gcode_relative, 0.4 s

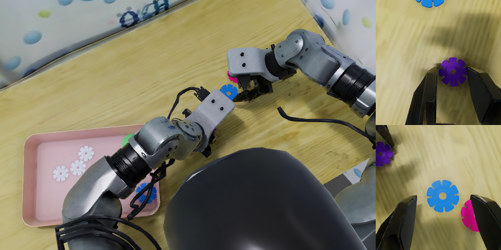R 304 -151 41, 17 55 -82, 95 -31 -1, 51. L 245 -66 17, 18 -45 -88, -92 -39 1, 30. Camera 87 48 713, 25 -11 -96, -39 -92 0

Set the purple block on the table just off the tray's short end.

T1 G91 G1 X0.0 Y0.0 Z0.0 A0.0 B0.0 C0.0 S50.7
T2 G91 G1 X0.5 Y1.1 Z-4.0 A0.1 B-0.2 C0.2 S40.7
